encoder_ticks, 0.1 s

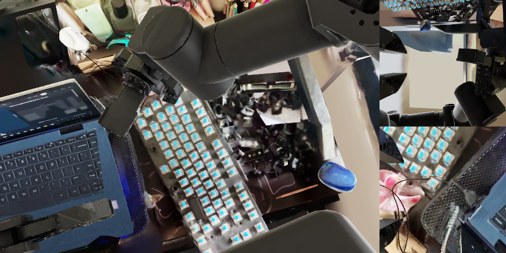R joints -88 -10 122 -87 -20 32 41, 444 39 26, 10 9 -99, 74 66 13, 85. L joints -63 82 -106 -109 112 37 -57, 227 150 215, 0 -100 0, 0 0 100, 33. Camera 160 40 1065, 17 -5 -98, -31 -95 0
1044,1936,3438,1057,1826,2412,2517,85,1328,2980,840,811,3322,2473,1398,33

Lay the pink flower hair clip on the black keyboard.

1044,1935,3439,1058,1829,2406,2518,45,1328,2980,840,811,3322,2473,1398,34
